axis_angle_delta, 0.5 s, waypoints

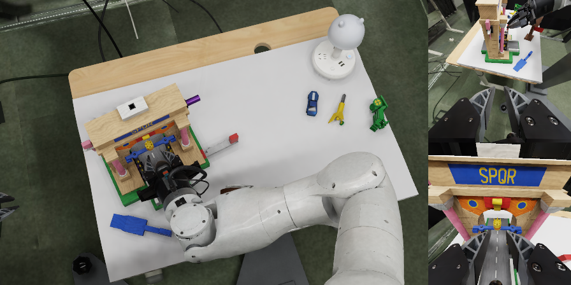R 423 4 169, 84 19 -51, 23 -97 2, 28. L 391 328 222, 15 -61 -78, -97 -24 0, 17. Camera 83 -37 1230, 31 -8 -95, -26 -96 0

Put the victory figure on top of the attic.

right position: 0.8 -11.0 -1.1; rotation: -0.63 0.18 0.76 32.2; gripper: 3.6
left position: 0.0 0.0 0.0; gripper: 1.8
